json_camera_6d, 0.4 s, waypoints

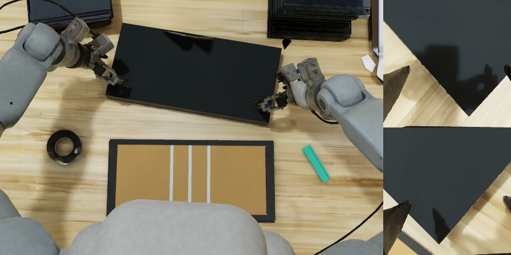R 214 -88 1411, -41 -5 91, 82 -45 35, 101. L -208 -163 1425, 48 10 87, 60 69 -40, 101. Camera 1443, 0 -20 -98
{"right": {"position": [0.214, -0.088, 1.411], "rotation": [-0.392, -0.892, -0.226, 0.824, -0.450, 0.345], "gripper": 0.101}, "left": {"position": [-0.208, -0.163, 1.425], "rotation": [0.643, -0.716, -0.272, 0.600, 0.692, -0.402], "gripper": 0.101}}

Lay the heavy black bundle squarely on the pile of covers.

{"right": {"position": [0.213, -0.094, 1.414], "rotation": [-0.389, -0.892, -0.229, 0.822, -0.449, 0.350], "gripper": 0.101}, "left": {"position": [-0.210, -0.167, 1.430], "rotation": [0.644, -0.718, -0.266, 0.601, 0.689, -0.404], "gripper": 0.101}}
